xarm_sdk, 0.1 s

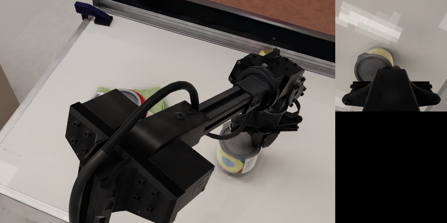R 335 -139 75, 1 0 -100, 37 -93 1, 7. Camera -4 -115 606, 52 20 -83, 35 -94 0
arm.set_servo_cartesian([335.1, -139.5, 75.1, 179.7, -0.7, 21.8])
arm.set_gripper_position(113)

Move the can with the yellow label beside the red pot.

arm.set_servo_cartesian([334.8, -141.7, 62.7, 180.0, 0.0, 22.0])
arm.set_gripper_position(0)
